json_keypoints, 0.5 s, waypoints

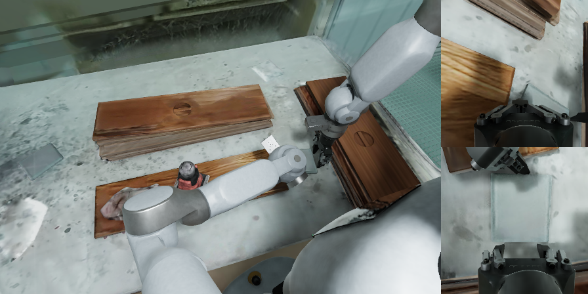R 325 -349 11, -2 -5 -100, 89 -46 0, 60. L 393 -236 12, 39 -44 -81, -4 -89 46, 0. Camera 88 196 809, 49 -27 -83, -50 -87 -1
{"right": {"points": [327.5, -343.2, 130.9, 289.0, -330.2, 11.1, 360.2, -367.0, 11.0]}, "left": {"points": [346.9, -183.5, 109.2, 392.7, -245.0, 16.3, 393.4, -227.2, 7.1]}}

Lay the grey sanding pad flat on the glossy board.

{"right": {"points": [329.1, -339.9, 133.3, 290.4, -327.2, 13.5, 361.7, -364.0, 13.5]}, "left": {"points": [345.0, -187.0, 111.2, 390.8, -248.3, 18.2, 391.6, -230.6, 9.0]}}
